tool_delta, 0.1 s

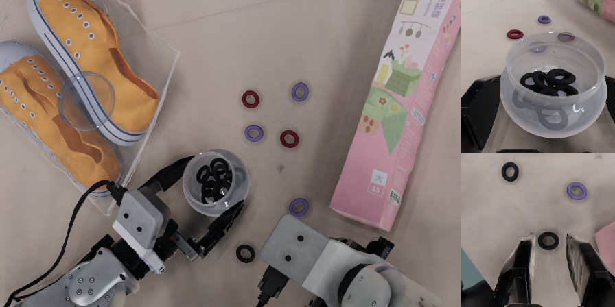R -121 671 49, -47 82 32, 56 0 83, 27. L -247 689 134, 66 31 68, 72 -1 -69, 75. Camera 713, -30 93 23, 95 31 0

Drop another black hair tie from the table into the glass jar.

R494501507500500500501 L500500500500500500485
